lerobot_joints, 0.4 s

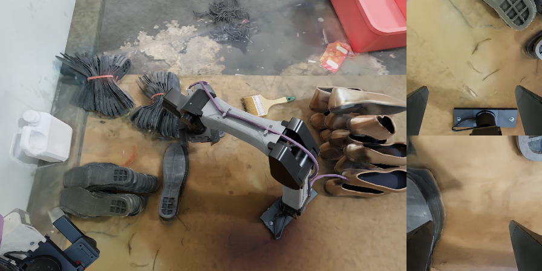R joints 15 113 93 -66 6 50, 352 -125 78, 9 -8 -99, -57 -82 2, 76. L joints 11 86 111 -88 5 9, 276 274 297, 45 0 -89, 2 -100 0, 87. Camera 167 13 821, 25 -21 -95, -64 -77 0
{"right_j1.pos": 15.1, "right_j2.pos": 113.4, "right_j3.pos": 92.7, "right_j4.pos": -65.7, "right_j5.pos": 5.7, "right_j6.pos": 49.7, "right_grip.pos": 87, "left_j1.pos": 10.9, "left_j2.pos": 86.5, "left_j3.pos": 110.5, "left_j4.pos": -87.9, "left_j5.pos": 4.6, "left_j6.pos": 8.8, "left_grip.pos": 100}

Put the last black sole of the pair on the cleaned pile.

{"right_j1.pos": 7.9, "right_j2.pos": 112.8, "right_j3.pos": 93.4, "right_j4.pos": -63.5, "right_j5.pos": 6.0, "right_j6.pos": 37.8, "right_grip.pos": 87, "left_j1.pos": 10.9, "left_j2.pos": 86.5, "left_j3.pos": 110.5, "left_j4.pos": -87.9, "left_j5.pos": 4.6, "left_j6.pos": 8.8, "left_grip.pos": 100}
